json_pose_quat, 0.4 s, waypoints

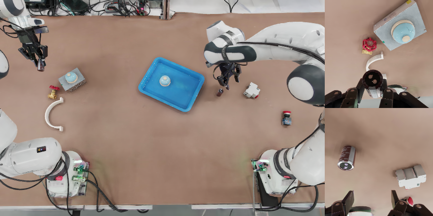R 410 -348 102, -49 -45 -75, 62 -78 7, 64. L 481 657 206, -59 -8 -80, 4 -100 7, 29. Camera -70 35 1045, 35 0 -94, 0 -100 0
{"right": {"position": [0.410, -0.348, 0.102], "rotation": [0.145, 0.888, 0.295, -0.322], "gripper": 0.064}, "left": {"position": [0.481, 0.657, 0.206], "rotation": [0.041, 0.949, 0.006, -0.311], "gripper": 0.029}}

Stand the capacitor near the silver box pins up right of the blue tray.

{"right": {"position": [0.353, -0.468, 0.100], "rotation": [0.085, 0.946, 0.165, -0.265]}, "left": {"position": [0.464, 0.473, 0.211], "rotation": [0.076, 0.973, -0.129, -0.174], "gripper": 0.000}}
